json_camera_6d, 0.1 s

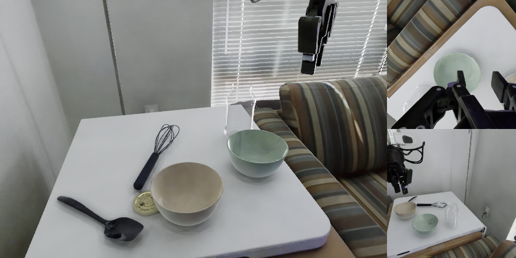R 210 -116 466, 10 82 56, -58 50 -64, 40. Camera 447, -2 -86 -51
{"arm": {"position": [0.210, -0.116, 0.466], "rotation": [0.808, 0.262, -0.527, -0.581, 0.504, -0.640], "gripper": 0.040}}

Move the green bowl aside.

{"arm": {"position": [0.186, -0.083, 0.493], "rotation": [0.817, 0.264, -0.513, -0.566, 0.538, -0.624], "gripper": 0.040}}
